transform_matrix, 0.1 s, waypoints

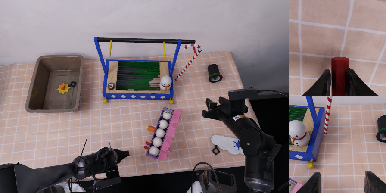R 250 -306 263, 77 6 -63, 6 -100 -2, 39. L 121 82 43, 18 5 -98, -19 98 2, 16. Camera 4 -29 856, 43 -5 -90, -8 -100 2
right matrix: 0.633 0.063 0.771 0.250 0.021 -0.998 0.065 -0.306 0.774 -0.024 -0.633 0.263; gripper: 0.039
left matrix: -0.966 -0.186 0.178 0.121 -0.179 0.982 0.054 0.082 -0.185 0.021 -0.983 0.043; gripper: 0.016

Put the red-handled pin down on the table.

right matrix: 0.635 0.063 0.770 0.250 0.023 -0.998 0.063 -0.305 0.772 -0.022 -0.635 0.262; gripper: 0.040
left matrix: -0.976 -0.026 0.216 0.120 -0.028 1.000 -0.006 0.050 -0.215 -0.012 -0.976 0.044; gripper: 0.000
